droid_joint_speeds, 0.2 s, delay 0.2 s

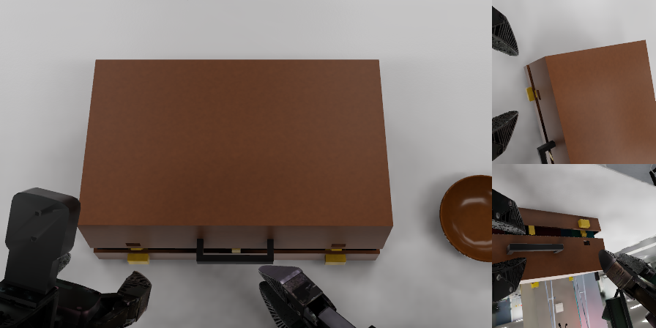R joints -50 -52 118 -129 22 43 -34, 324 -10 88, 70 67 -26, 34 1 94, 31. L joints 6 41 -10 -139 97 66 70, 331 168 93, 52 -12 -85, -23 -97 0, 70. Camera 159 0 861, 36 2 -93, 3 -100 -1

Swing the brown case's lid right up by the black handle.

[0.00, 0.12, -0.07, 0.09, -0.06, 0.01, 0.04, 0.66, 0.00, 0.00, 0.00, 0.00, 0.00, 0.00, 0.00, 0.25]
